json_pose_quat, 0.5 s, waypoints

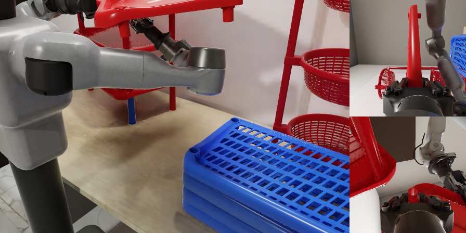R 442 75 529, -26 77 59, -94 -34 3, 24. L 329 -11 562, 19 -98 8, 1 -8 -100, 32. Camera -289 -820 713, 65 58 -48, 67 -75 0
{"right": {"position": [0.442, 0.075, 0.529], "rotation": [0.505, -0.363, 0.271, 0.734], "gripper": 0.024}, "left": {"position": [0.329, -0.011, 0.562], "rotation": [0.067, -0.065, 0.676, -0.731], "gripper": 0.032}}

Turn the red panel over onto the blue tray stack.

{"right": {"position": [0.443, 0.075, 0.535], "rotation": [0.511, -0.362, 0.261, 0.735], "gripper": 0.000}, "left": {"position": [0.329, -0.011, 0.565], "rotation": [0.071, -0.062, 0.675, -0.732], "gripper": 0.000}}
